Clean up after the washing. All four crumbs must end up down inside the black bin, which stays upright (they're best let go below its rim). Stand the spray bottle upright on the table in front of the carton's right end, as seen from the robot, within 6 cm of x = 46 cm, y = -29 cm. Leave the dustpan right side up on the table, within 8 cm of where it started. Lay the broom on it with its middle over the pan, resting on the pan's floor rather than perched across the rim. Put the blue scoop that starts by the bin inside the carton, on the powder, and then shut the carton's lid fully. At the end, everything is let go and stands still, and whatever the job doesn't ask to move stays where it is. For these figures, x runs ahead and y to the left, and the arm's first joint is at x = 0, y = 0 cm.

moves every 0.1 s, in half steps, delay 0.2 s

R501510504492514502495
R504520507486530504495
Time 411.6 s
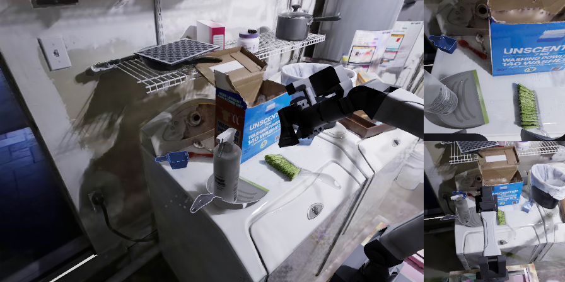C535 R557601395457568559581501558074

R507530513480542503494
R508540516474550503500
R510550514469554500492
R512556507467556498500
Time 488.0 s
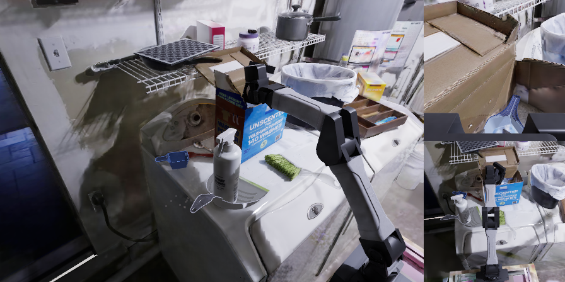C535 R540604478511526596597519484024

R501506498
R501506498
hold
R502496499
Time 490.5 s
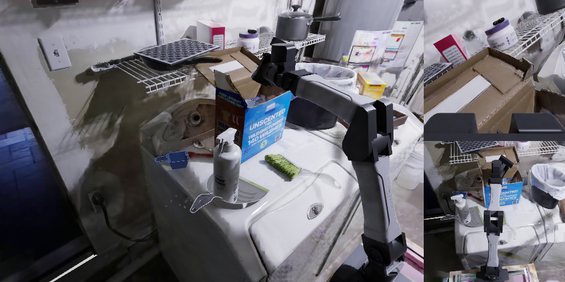C535 R539579474478513597587548514009

R466436488508466556500
R466430488511466557500
R468430488511468557500
R466434488508466556500
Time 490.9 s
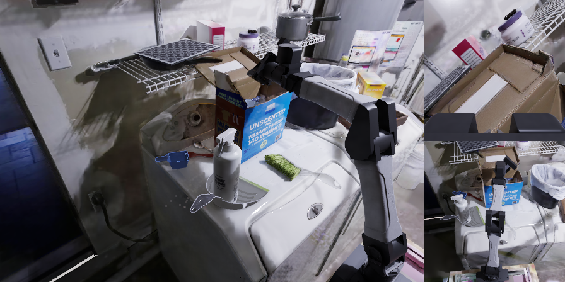C535 R535575474462504592571566526009

R466440490508466556500
R461448494506466554500
R454462499503466553500
R432484509500466548500
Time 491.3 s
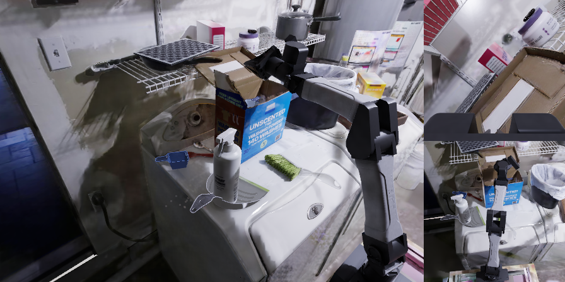C535 R530562471449485585544580541009

R412500519496466542500
R407510510494468533500
R404512490494468524500
R413508469494468516500
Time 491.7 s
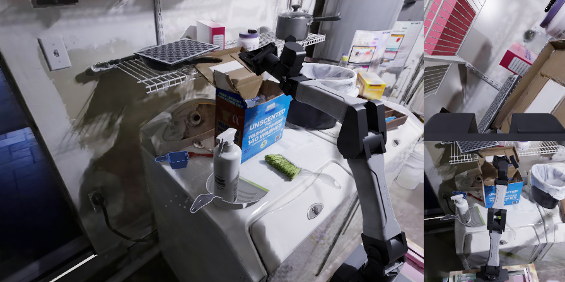C535 R523560474444475579526585545009

R426504461497472511500
R452506475498480509500
R460512481498482507500
R463516483497484505500
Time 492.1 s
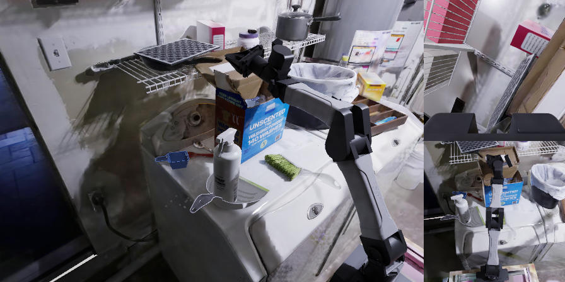C535 R511559468435472571515587547009

R460518481497484503500
R464520487497486503500
R465522486495486503500
R468520490495488503500
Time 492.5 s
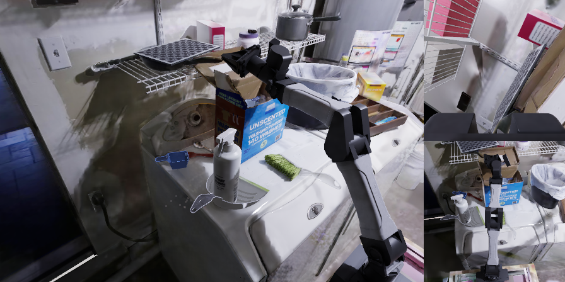C535 R508559465432472567512587549009

R468522490495488503500
R465522486495486503500
R461522483497486503500
R460524481497484503500
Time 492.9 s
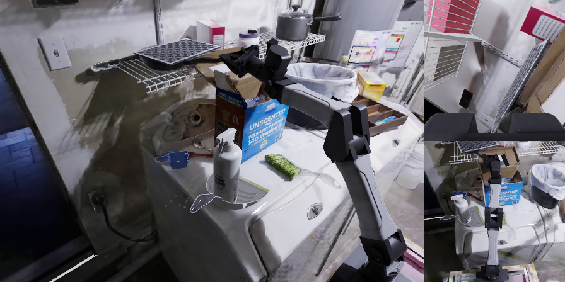C535 R507558464431471566511587549009

R463524485494486502500
R469526492494488502500
R472528497494490502500
R475526498494492502500
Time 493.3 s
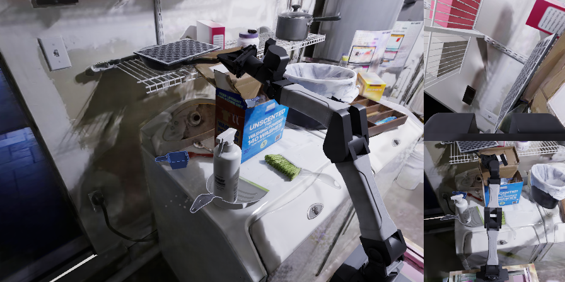C535 R505558462429471564509586549009

R475526498494492502500
R475528498494492502500
R477526500494492502500
R482526503494494500500
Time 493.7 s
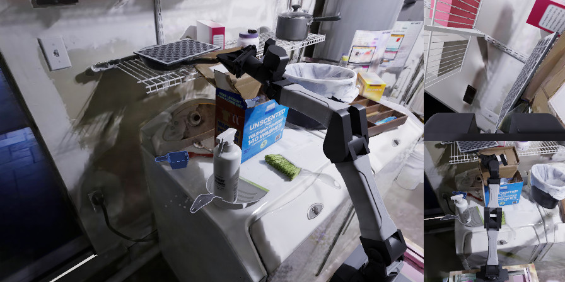C535 R504558461429470563508587549009

R489522505495496497500
R497514505
R503504503
R505502503
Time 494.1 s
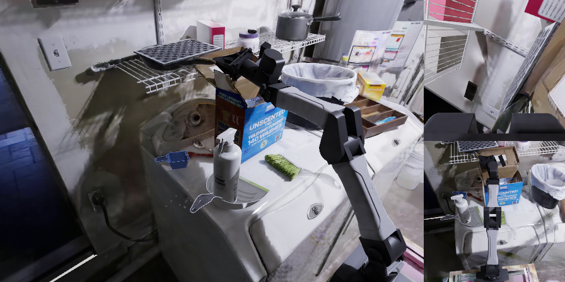C535 R502561461427471561505587548009

R503502503
R503504503
R503502503
R503504503
R503502503
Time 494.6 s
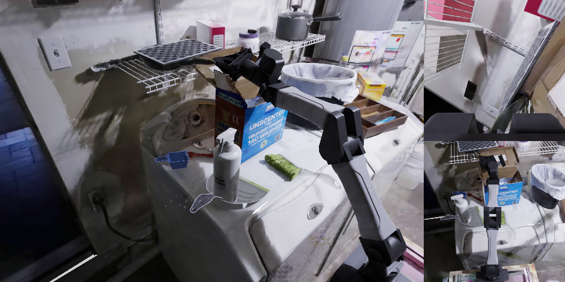C535 R502561461426471561506588548009

R503502503
R503504503
R503502503
R503502503
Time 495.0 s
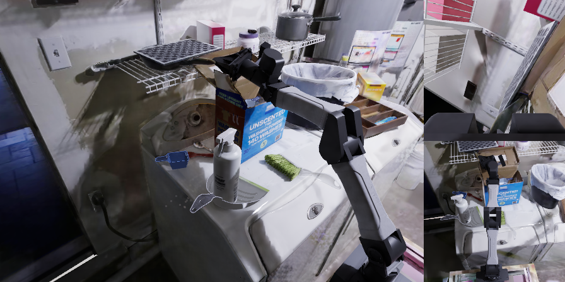C535 R502561461426472561506588548009

R528504487504504493500
R553506472506508484500
R563504463509508479500
R581480454521506476509
R591450445533502475509
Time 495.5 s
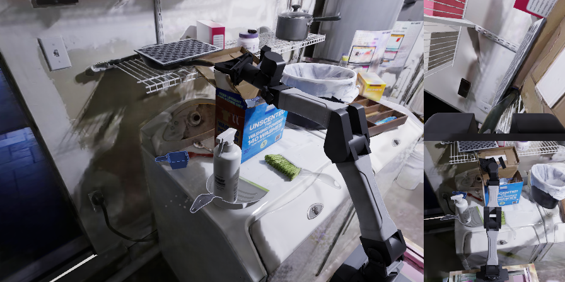C535 R506571459425483564516589543011

R583436445534500479506
R582438444537496474506
R580456440537492468507
R583482439535488460512
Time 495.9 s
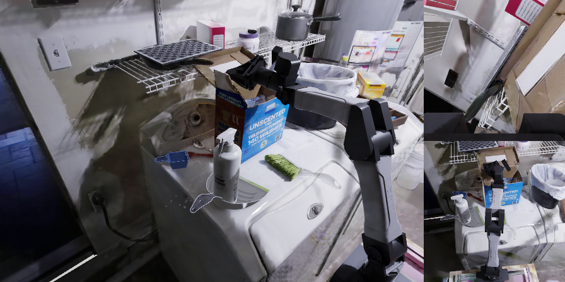C535 R518568454422487562527581552024

R588494440534488456507
R586500441534488454512
R582502435536486454506
R568504427538480455511
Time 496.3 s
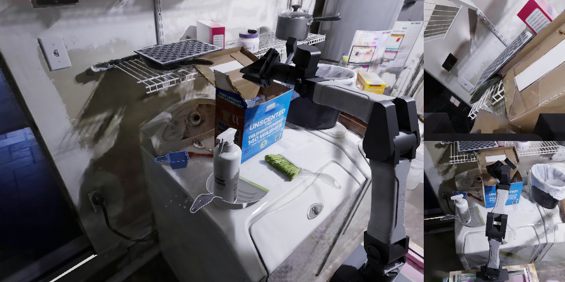C535 R529570449418496557539569561036

R560508420538476457506
R544514416540470463510
R533518413539466465505
R516520411538462472508
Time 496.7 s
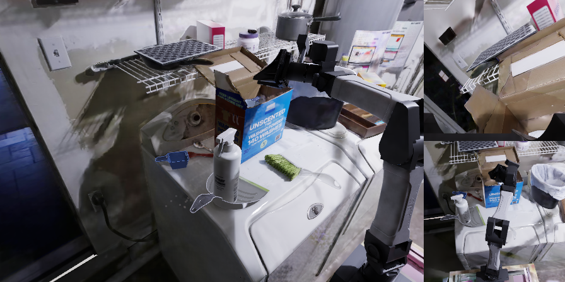C535 R539574439412508546544549575051

R506520410540458477500
R494518406539456482506
R486516405540454486500
R482512406540452488505
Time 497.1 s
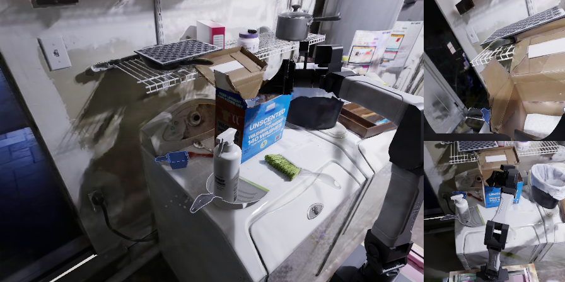C535 R540580428406515529533534588058

R476512401541450489500
R474512401541450491506
R476514401539450492500
R476518401537450492506
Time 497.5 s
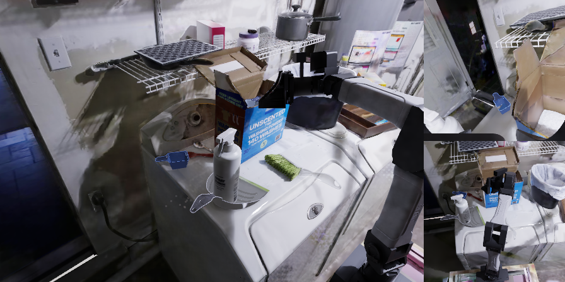C535 R535585416402518508511520597064

R474518401537450492500
R470512409534452497500
R468508424531456500500
R470512442523462502500
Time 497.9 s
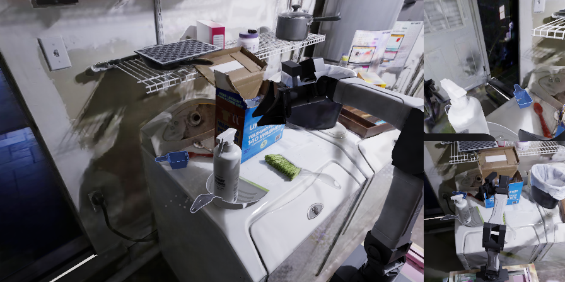C535 R531590403404523488490510599068

R472520458517470502500
R477518469513476501500
R479510474511480503500
R480500480512484505500
